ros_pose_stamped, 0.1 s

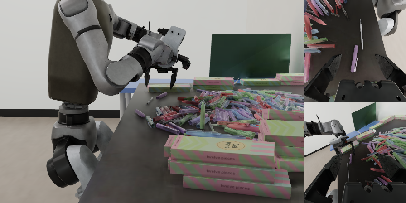R 234 110 147, 25 94 -22, 90 -31 -31, 82. L 178 246 46, -13 -54 -83, -98 20 3, 82. Camera 231 -988 258, -6 97 -22, 100 6 -1
right_pose: {position: {x: 0.2339, y: 0.1101, z: 0.1467}, orientation: {x: -0.687, y: -0.370, z: -0.427, w: 0.456}}
right_gripper: {position: 0.0822}
left_pose: {position: {x: 0.1781, y: 0.2456, z: 0.0460}, orientation: {x: 0.609, y: -0.739, z: 0.172, w: 0.232}}
left_gripper: {position: 0.0822}

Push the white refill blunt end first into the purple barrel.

right_pose: {position: {x: 0.1960, y: 0.1403, z: 0.1194}, orientation: {x: -0.690, y: -0.451, z: -0.378, w: 0.421}}
left_pose: {position: {x: 0.1830, y: 0.2459, z: 0.0510}, orientation: {x: 0.608, y: -0.741, z: 0.178, w: 0.225}}
